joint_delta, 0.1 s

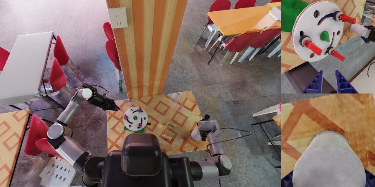R joints -8 -65 6 -83 -54 78 1, 273 -559 111, 0 -26 -97, -100 0 0, 88. L joints -78 76 -61 -79 136 80 62, 401 162 396, -5 -68 -73, 17 -73 66, 22. Camera 37 -32 1314, 48 2 -88, 0 -100 -2

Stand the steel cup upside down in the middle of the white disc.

R523457462445463542516459 L500500500500500500500501
